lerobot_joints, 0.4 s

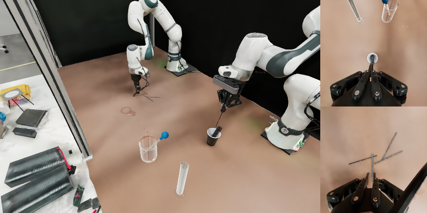R joints -37 41 57 -126 -53 136 -113, 498 -327 39, 0 0 -100, 20 98 0, 17. L joints -3 -38 -35 -157 -18 132 -22, 328 314 246, 19 1 -98, 1 -100 -1, 2. Camera 924 659 789, -41 -64 -65, -84 54 0
{"right_j1.pos": -37.0, "right_j2.pos": 40.5, "right_j3.pos": 57.3, "right_j4.pos": -125.8, "right_j5.pos": -52.6, "right_j6.pos": 136.5, "right_j7.pos": -112.7, "right_grip.pos": 19, "left_j1.pos": -3.4, "left_j2.pos": -38.2, "left_j3.pos": -35.0, "left_j4.pos": -156.7, "left_j5.pos": -18.5, "left_j6.pos": 131.5, "left_j7.pos": -22.1, "left_grip.pos": 2}

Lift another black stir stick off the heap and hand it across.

{"right_j1.pos": -36.5, "right_j2.pos": 41.0, "right_j3.pos": 56.8, "right_j4.pos": -125.5, "right_j5.pos": -53.1, "right_j6.pos": 136.7, "right_j7.pos": -112.5, "right_grip.pos": 19, "left_j1.pos": -3.1, "left_j2.pos": -38.0, "left_j3.pos": -35.3, "left_j4.pos": -156.8, "left_j5.pos": -18.3, "left_j6.pos": 131.8, "left_j7.pos": -22.4, "left_grip.pos": 0}
